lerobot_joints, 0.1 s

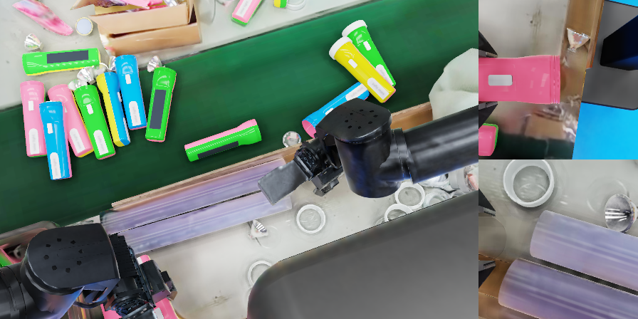R joints -51 -39 100 -110 5 60 47, 317 -145 33, 0 0 -100, 97 25 0, 48. L joints -84 56 -141 -124 -32 -2 -50, 189 209 82, -18 -3 -98, -16 99 0, 43. Camera 137 71 916, 28 -10 -95, -32 -95 0
{"right_j1.pos": -51.0, "right_j2.pos": -38.6, "right_j3.pos": 100.2, "right_j4.pos": -109.7, "right_j5.pos": 5.2, "right_j6.pos": 59.6, "right_j7.pos": 46.9, "right_grip.pos": 45, "left_j1.pos": -84.5, "left_j2.pos": 55.5, "left_j3.pos": -140.7, "left_j4.pos": -124.5, "left_j5.pos": -31.6, "left_j6.pos": -1.7, "left_j7.pos": -49.9, "left_grip.pos": 40}

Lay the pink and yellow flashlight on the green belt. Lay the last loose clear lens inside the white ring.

{"right_j1.pos": -51.0, "right_j2.pos": -38.6, "right_j3.pos": 100.2, "right_j4.pos": -109.7, "right_j5.pos": 5.2, "right_j6.pos": 59.6, "right_j7.pos": 46.9, "right_grip.pos": 40, "left_j1.pos": -84.9, "left_j2.pos": 56.2, "left_j3.pos": -138.5, "left_j4.pos": -123.4, "left_j5.pos": -27.1, "left_j6.pos": 0.6, "left_j7.pos": -50.1, "left_grip.pos": 36}
